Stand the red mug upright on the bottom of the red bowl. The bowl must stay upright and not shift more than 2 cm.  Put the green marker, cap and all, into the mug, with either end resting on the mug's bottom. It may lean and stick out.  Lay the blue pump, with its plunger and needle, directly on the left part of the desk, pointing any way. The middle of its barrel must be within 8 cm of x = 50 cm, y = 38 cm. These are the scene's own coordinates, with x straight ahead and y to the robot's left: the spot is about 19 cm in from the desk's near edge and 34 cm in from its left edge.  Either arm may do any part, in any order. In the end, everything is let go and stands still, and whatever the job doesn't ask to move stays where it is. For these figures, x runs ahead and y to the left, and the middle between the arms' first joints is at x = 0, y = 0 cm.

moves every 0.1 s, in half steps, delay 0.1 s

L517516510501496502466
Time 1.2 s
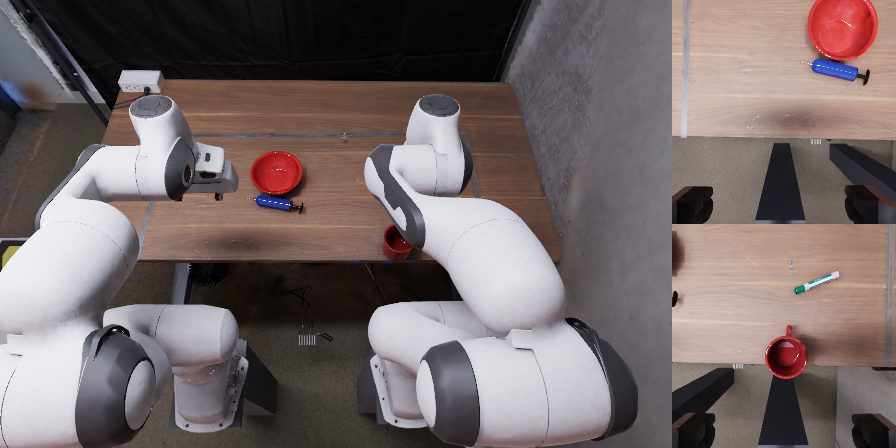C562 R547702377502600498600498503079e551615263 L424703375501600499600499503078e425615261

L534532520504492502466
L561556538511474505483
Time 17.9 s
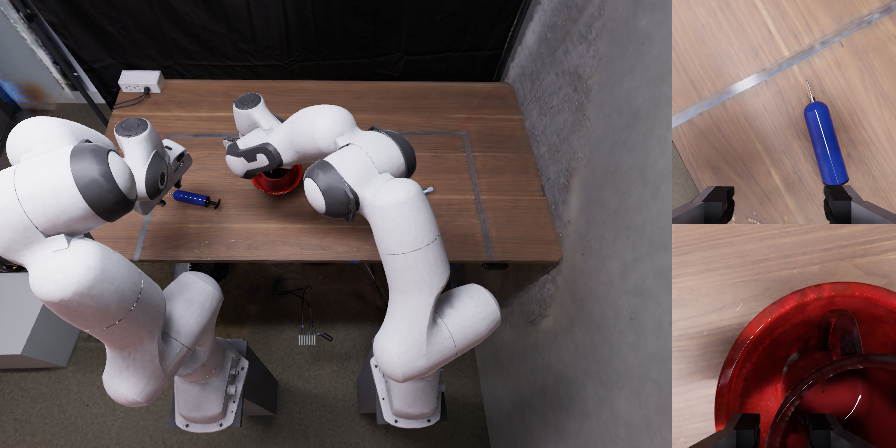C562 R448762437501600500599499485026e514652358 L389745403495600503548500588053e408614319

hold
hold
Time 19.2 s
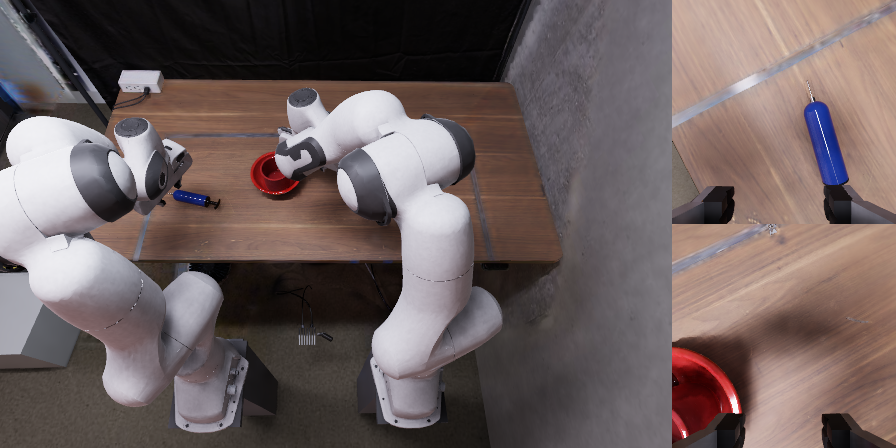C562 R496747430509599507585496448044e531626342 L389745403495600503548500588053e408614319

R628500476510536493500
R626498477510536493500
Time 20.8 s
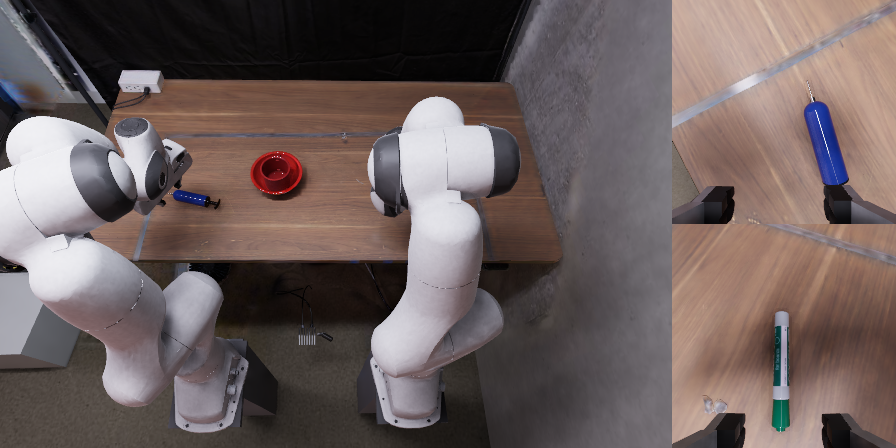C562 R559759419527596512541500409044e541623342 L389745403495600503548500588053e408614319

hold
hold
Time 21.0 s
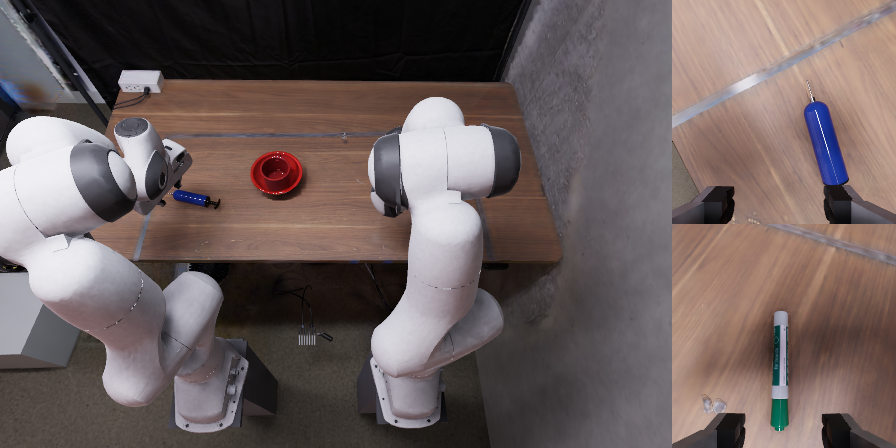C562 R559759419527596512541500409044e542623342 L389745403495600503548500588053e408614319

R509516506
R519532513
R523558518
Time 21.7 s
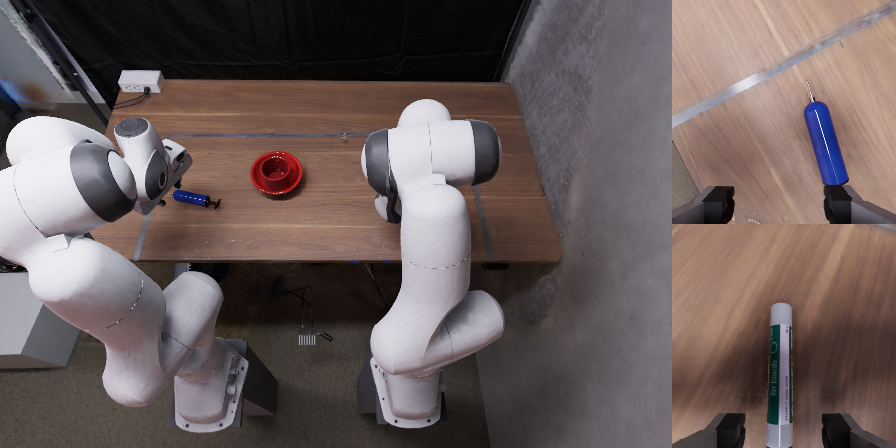C562 R564774422527596511541499409039e539634354 L389745403495600503548500588053e408614319

R500522503500502500486
R500514503500500500474
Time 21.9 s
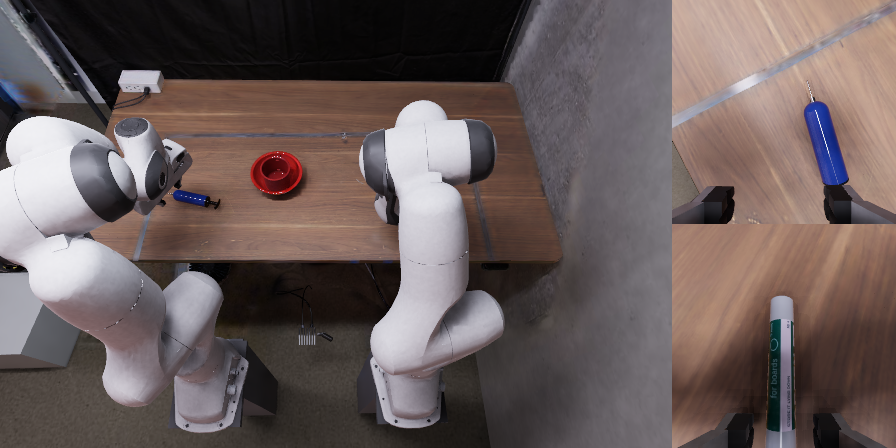C562 R564776422527596511540499408022e539635355 L389745403495600503548500588053e408614319

R500506503501500502486
R501500502501500502489
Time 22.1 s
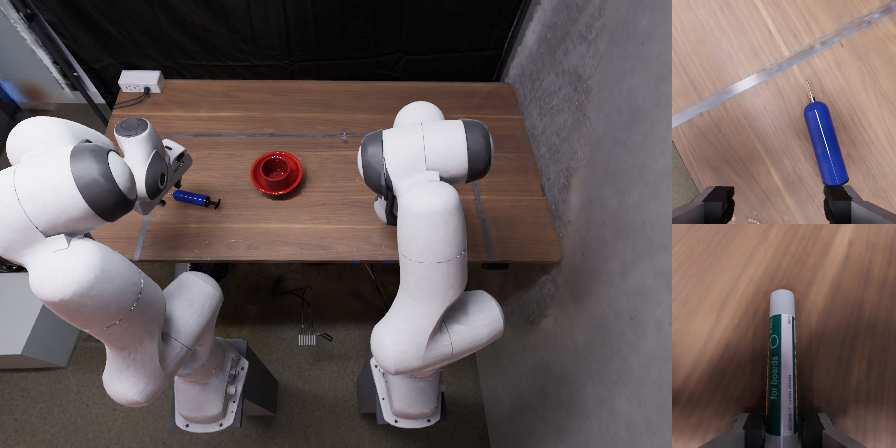C562 R564776422527596511540499408017e539636356 L389745403495600503548500588053e408614319

R500500500500500500492
R497502500500500500492
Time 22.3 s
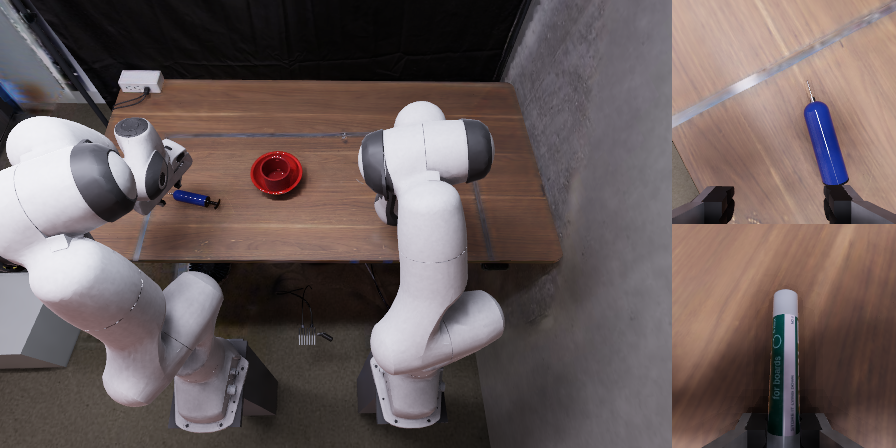C562 R564776422527596511540500408017e539636356 L389745403495600503548500588053e408614319

R497500500500500500492
hold
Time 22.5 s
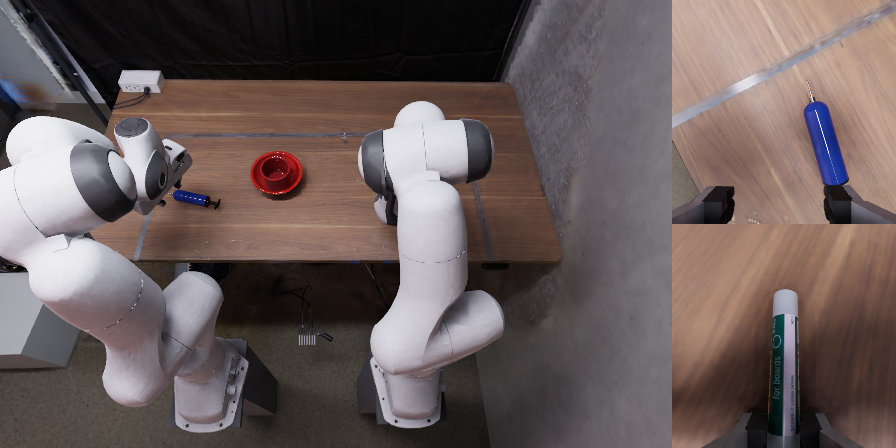C562 R563776422527596511540500408017e539636356 L389745403495600503548500588053e408614319

hold
hold
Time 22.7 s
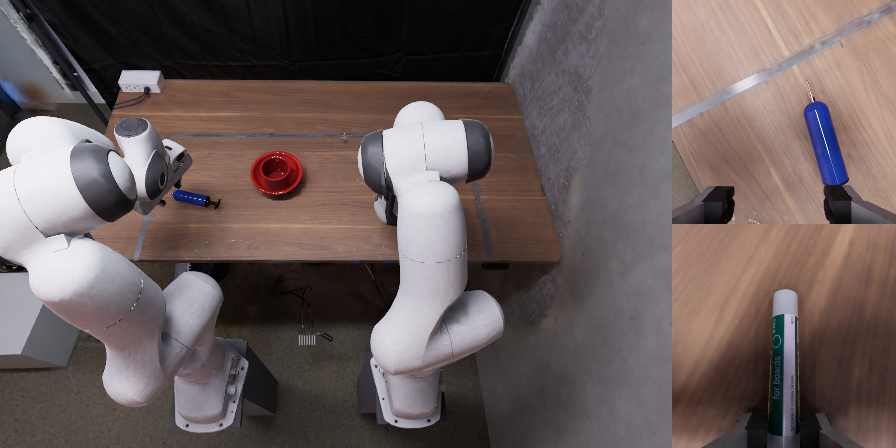C562 R564776422527596511540500408017e539635356 L389745403495600503548500588053e408614319

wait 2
R500478500
R500456500
R499410498
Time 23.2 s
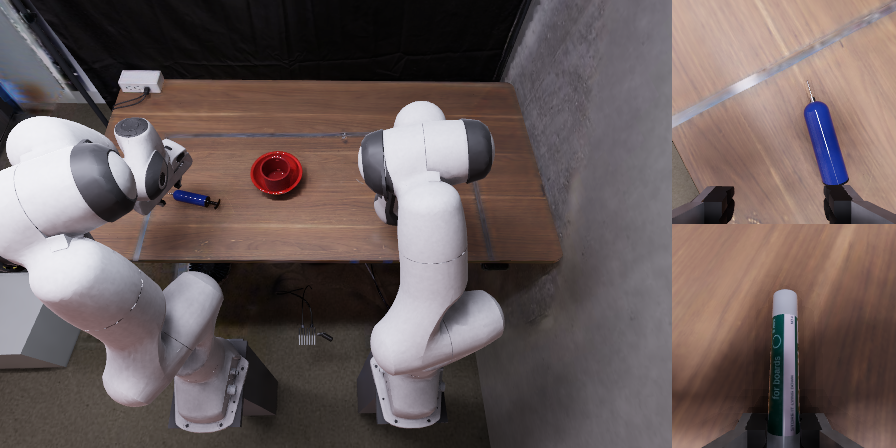C562 R564773422527596512540500408017e540633353 L389745403495600503548500588053e408614319

R496384498498500504490
R482370498490496514490
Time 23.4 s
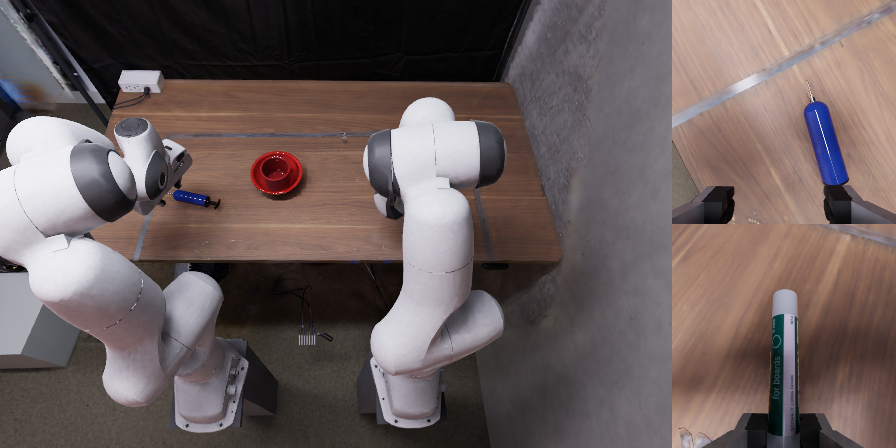C562 R563761422526596512540500408017e543626345 L389745403495600503548500588053e408614319

R467372499483494524490
R436388503479494532490
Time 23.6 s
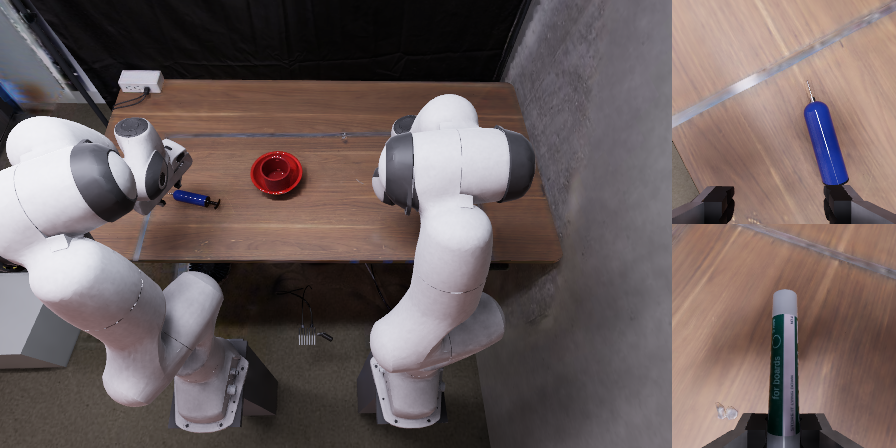C562 R560747422518598507542499409017e547619335 L389745403495600503548500588053e408614319

R413400508478492535490
R383434511477492536490
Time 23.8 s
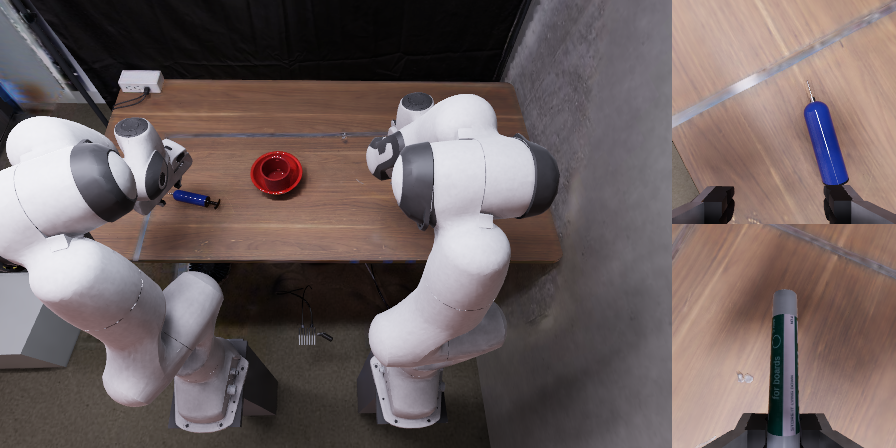C562 R551736422506600500545497411017e548615329 L389745403495600503548500588053e408614319

R378452515478492535490
R371480515478492535490
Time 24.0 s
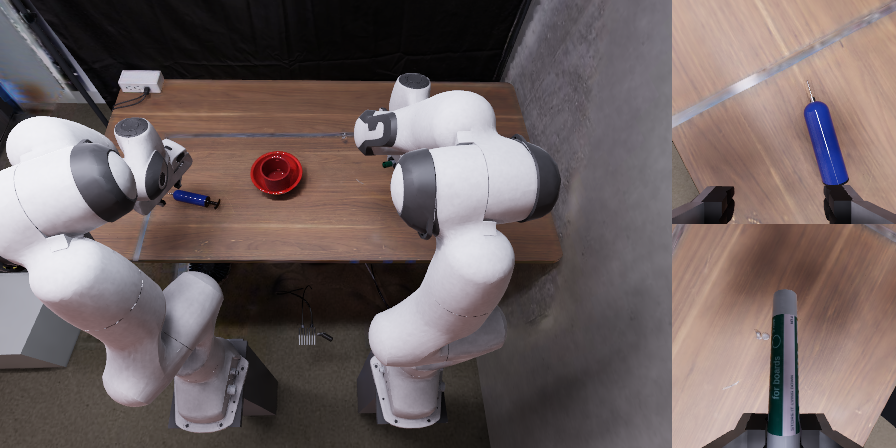C562 R538731423493599492548496412017e547615328 L389745403495600503548500588053e408614319

R369492516478492535490
R368500517478494535490
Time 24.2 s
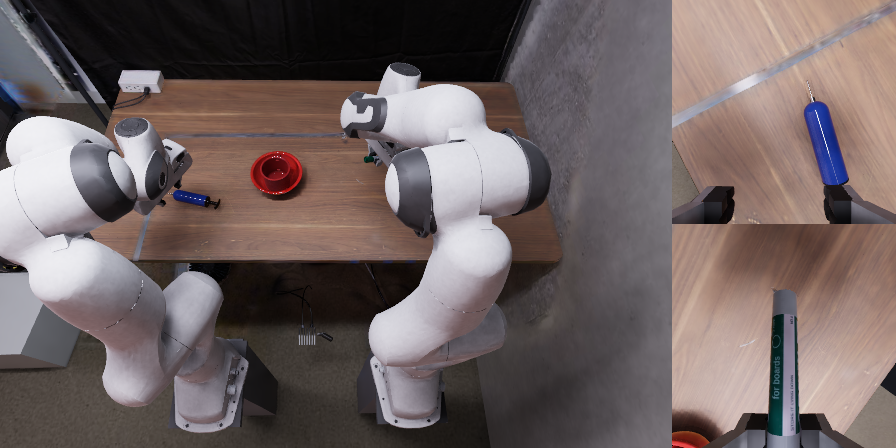C562 R524730424481597483551495414017e545617332 L389745403495600503548500588053e408614319

R368498517480494534490
R367496516480492534490
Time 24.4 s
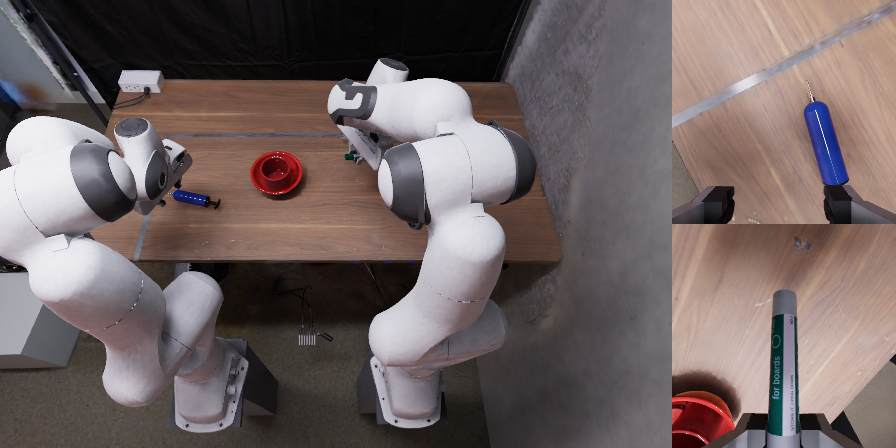C562 R509730426469592476554496416016e543620337 L389745403495600503548500588053e408614319

R368498517478492535490
R369498519478492535490
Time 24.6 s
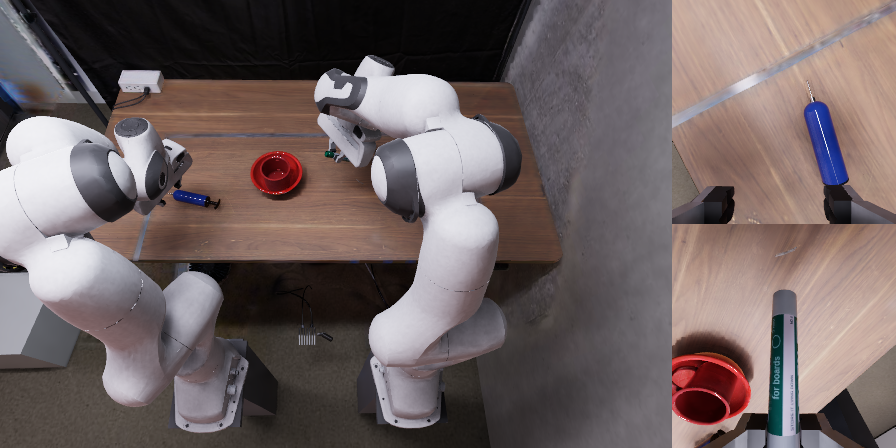C562 R495730427459585468557496418016e541624343 L389745403495600503548500588053e408614319

R369500519478492535490
R368498517480494531490
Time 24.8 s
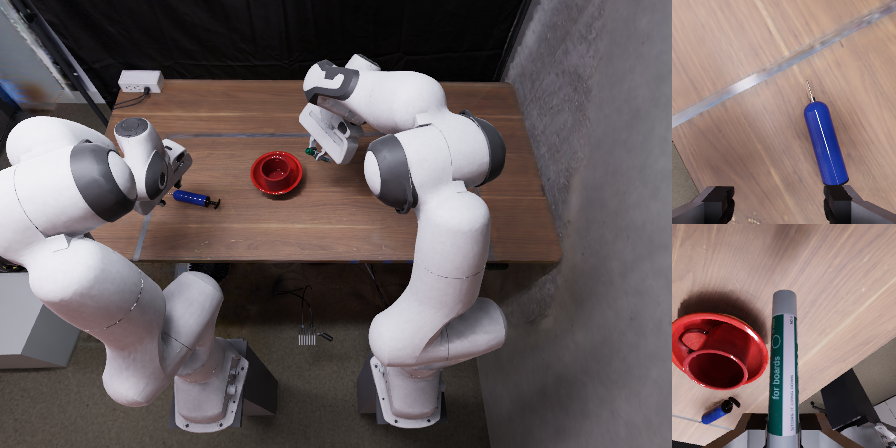C562 R481730428450576460560498420016e539630350 L389745403495600503548500588053e408614319

R369500519482494530490
R388504518487496519490
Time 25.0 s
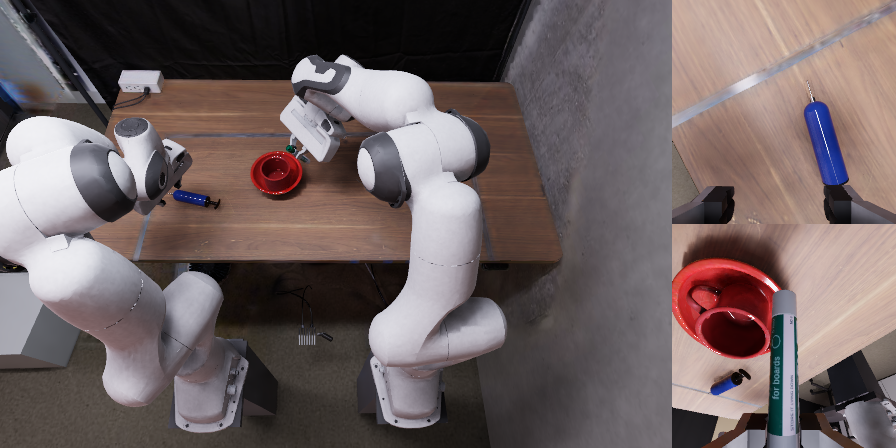C562 R467730429442568454562499421016e536636355 L389745403495600503548500588053e408614319

R403506515491498511490
R439512511
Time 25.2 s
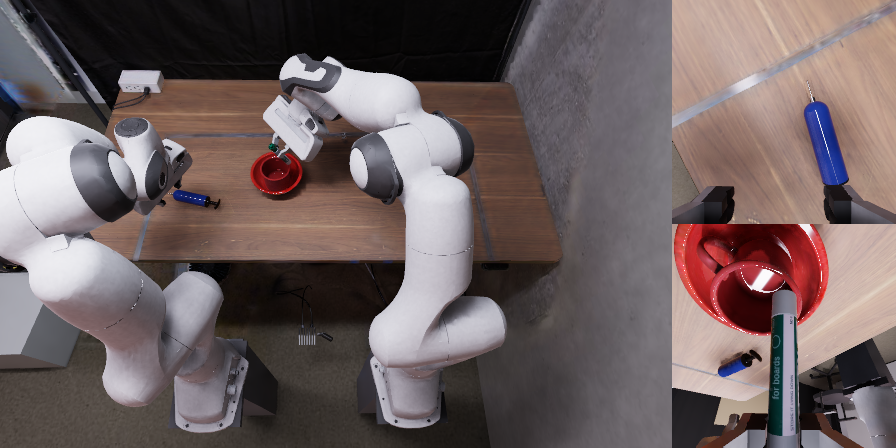C562 R457731430440563451563500422016e533641359 L389745403495600503548500588053e408614319

R463516506
R492514506
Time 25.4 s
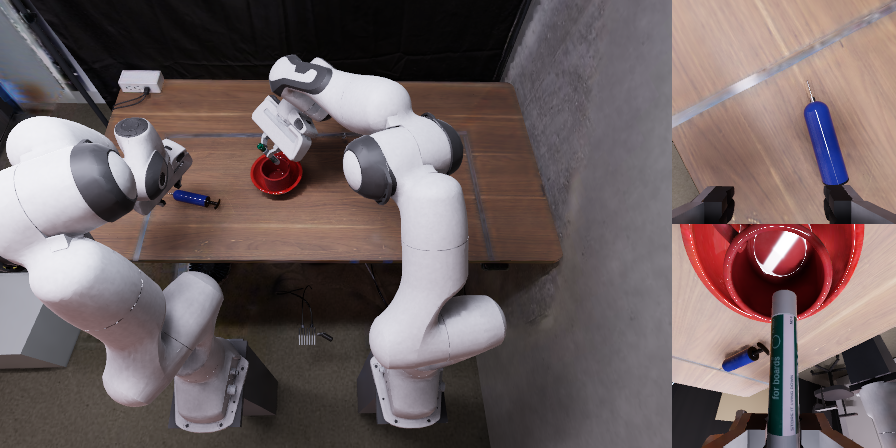C562 R452733431440563451563500422016e531644361 L389745403495600503548500588053e408614319

R499504506
R501496504
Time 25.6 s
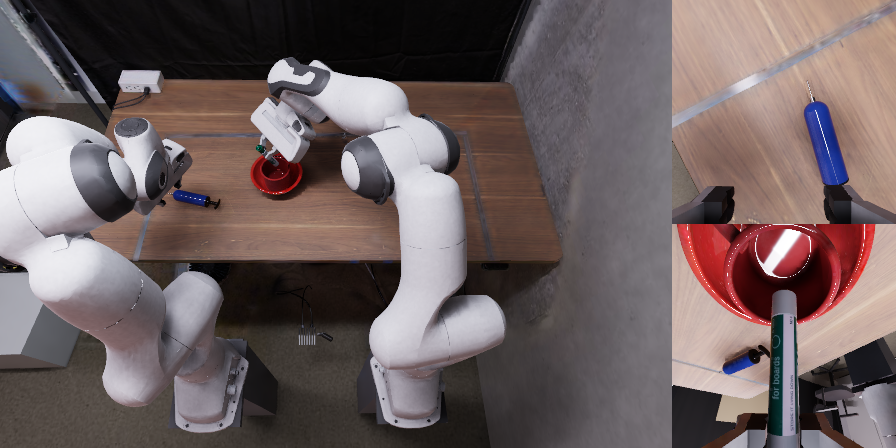C562 R452733431439563451563500422016e531645361 L389745403495600503548500588053e408614319

R502498503
hold
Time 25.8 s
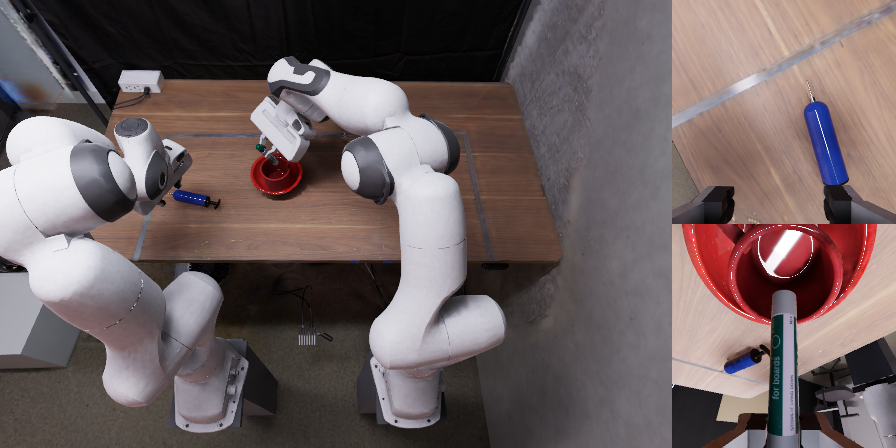C562 R452733431439563451563500422016e531645361 L389745403495600503548500588053e408614319

hold
R505520504
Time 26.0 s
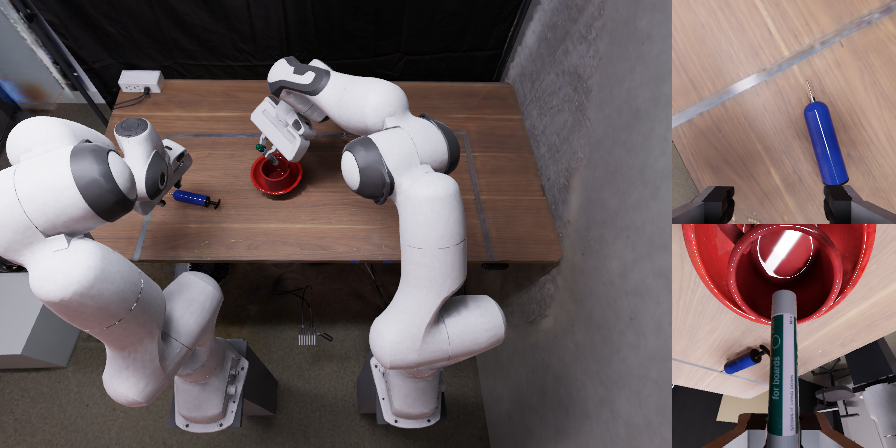C562 R452733431439563451563500422016e531645361 L389745403495600503548500588053e408614319

R508542504
R510572508
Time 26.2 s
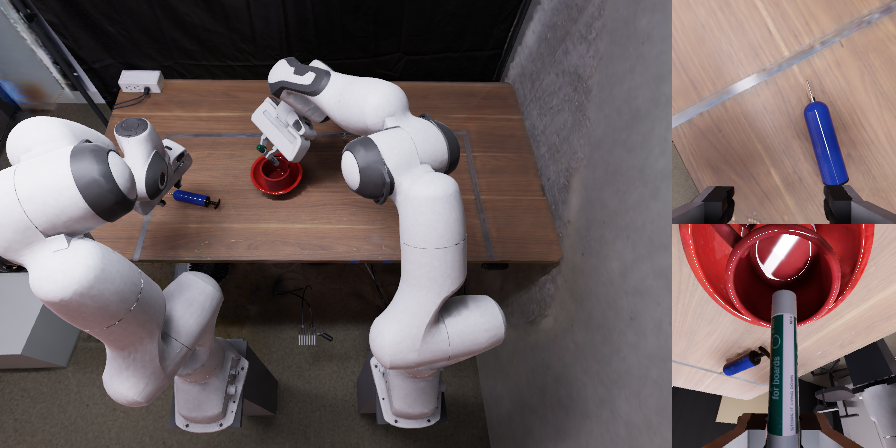C562 R453737431440563451563499422016e531647363 L389745403495600503548500588053e408614319

R510584510
R508568511
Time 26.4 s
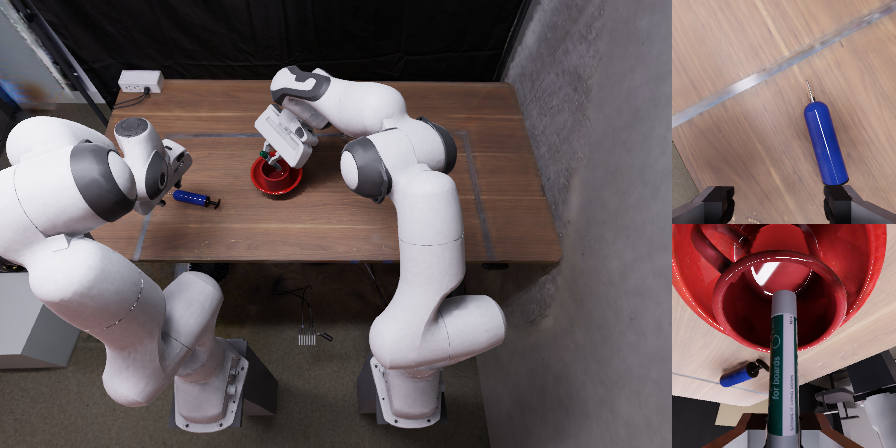C562 R454746432440563451563499422016e531651365 L389745403495600503548500588053e408614319

R507550510
R505526507
